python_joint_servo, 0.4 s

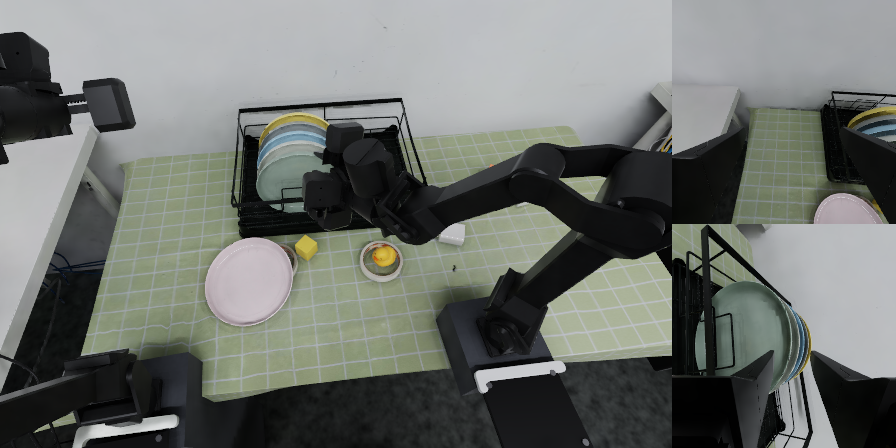R joints 45 89 30 40 18 -64, 332 -43 207, 85 42 -31, 42 -19 89, 34. L joints -1 69 74 -43 0 -1, 350 291 362, 78 -1 -62, -1 -100 1, 86. Camera -125 2 711, 54 -9 -84, -17 -98 -1
right.servo_j([0.779, 1.551, 0.531, 0.692, 0.307, -1.108])
right.gripper.move(0.034)
left.servo_j([-0.010, 1.200, 1.285, -0.757, 0.008, -0.012])
left.gripper.move(0.086)

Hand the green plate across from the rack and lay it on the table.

right.servo_j([0.767, 1.625, 0.567, 0.741, 0.299, -1.119])
right.gripper.move(0.033)
